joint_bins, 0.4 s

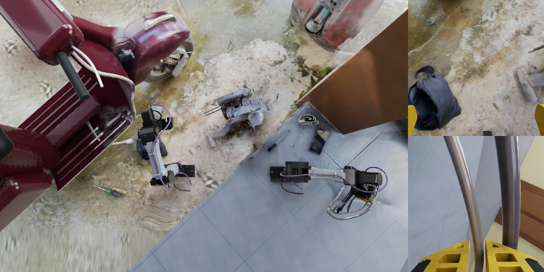R joints -94 73 59 -26 39 -82, -132 -680 253, -68 -54 -50, -15 -56 82, 8. L joints 12 77 96 -82 5 11, 276 383 311, 47 1 -88, 0 -100 -1, 93. Camera 0 6 1558, 15 11 -98, 1 -99 -11

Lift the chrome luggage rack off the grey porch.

128 123 130 140 133 126 0 128 128 128 128 128 128 255
